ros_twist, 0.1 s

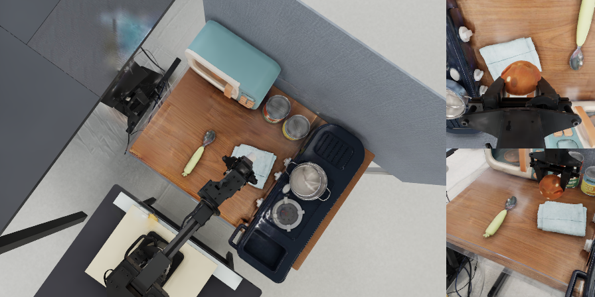R 340 -37 126, 20 -3 -98, 1 100 -2, 41. Camera 316 -1 920, 4 4 -100, 60 -80 0

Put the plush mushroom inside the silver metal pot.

twist: {linear: {x: 0.077, y: -0.212, z: 0.093}, angular: {x: -0.16, y: -0.76, z: -0.35}}
gripper: {position: 0.036}
